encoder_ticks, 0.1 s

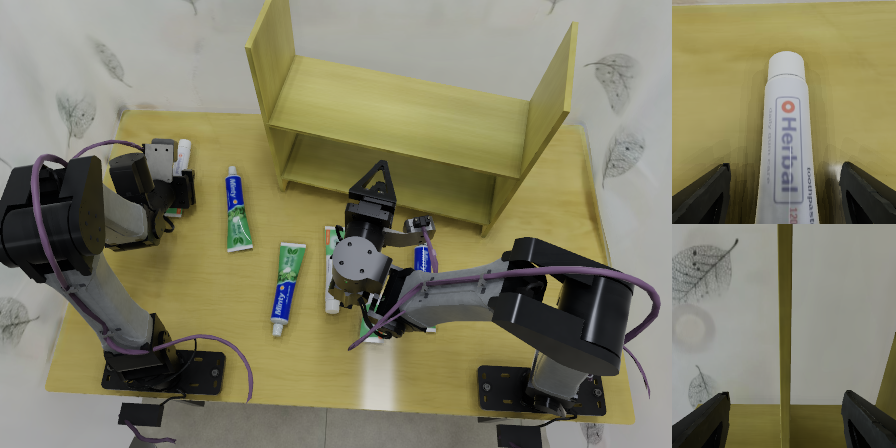R joints 70 103 44 61 83 88, 275 -34 230, 98 -22 1, 1 -1 -100, 58. L joints 13 107 27 42 9 8, 386 368 23, 79 1 -61, 0 -100 -1, 57. Camera -102 2 893, 41 4 -91, 5 -100 -2
2848,3224,2549,2745,2993,3045,58,2193,3266,2359,2521,2155,2142,57

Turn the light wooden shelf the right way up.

2848,3224,2549,2745,2993,3045,59,2190,3270,2348,2509,2154,2140,58
